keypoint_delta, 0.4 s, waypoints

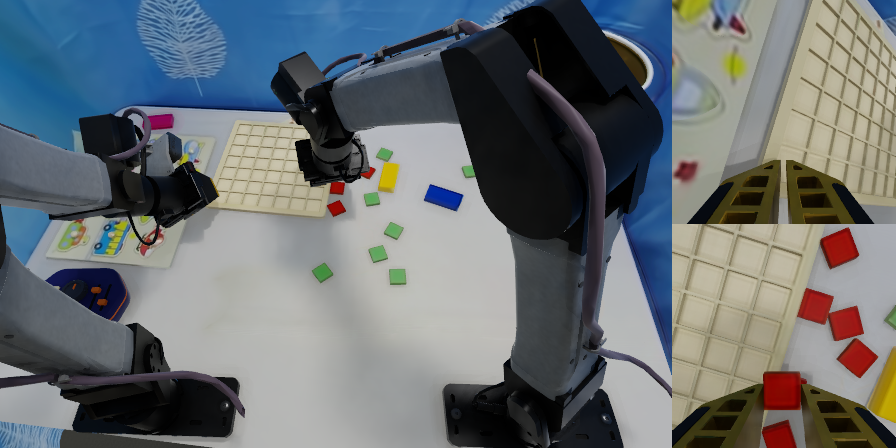R -27 517 442, -4 92 40, 99 -3 17, 23. L -238 535 416, 35 74 57, 84 -52 17, 2. Camera 555, -3 84 55, 100 4 0

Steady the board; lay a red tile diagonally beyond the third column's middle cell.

R432493547522498513511499495 L500503499495504497502499498
